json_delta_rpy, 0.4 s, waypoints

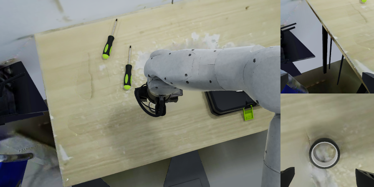R 405 -105 92, 0 0 -100, 26 97 0, 65. L 251 397 151, 74 -33 -58, -39 -92 2, 80. Camera 162 16 962, 30 -8 -95, -25 -97 0

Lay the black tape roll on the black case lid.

{"right": {"position": {"x": -3.1, "y": -0.2, "z": -76.3}, "rotation": {"roll": 0.1, "pitch": 0.5, "yaw": 0.0}, "grip": 0.90}}
